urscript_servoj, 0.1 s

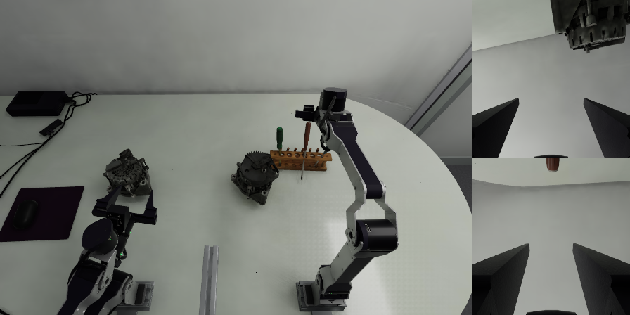R joints 0 99 86 -17 8 3, 520 -307 295, 85 -12 -51, 13 99 -2, 45. L joints -17 17 13 -6 -13 8, 248 260 229, 98 -6 -17, 9 98 17, 88. Camera -82 -33 888, 57 0 -82, 0 -100 0
servoj([0.0077, 1.7335, 1.4975, -0.3028, 0.1335, 0.0596]) # right
rq_move(124) # right
servoj([-0.2961, 0.2916, 0.2336, -0.1120, -0.2295, 0.1378]) # left
rq_move(0) # left

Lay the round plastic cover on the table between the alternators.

servoj([0.0115, 1.8297, 1.6287, -0.4892, 0.1473, 0.0891]) # right
rq_move(86) # right
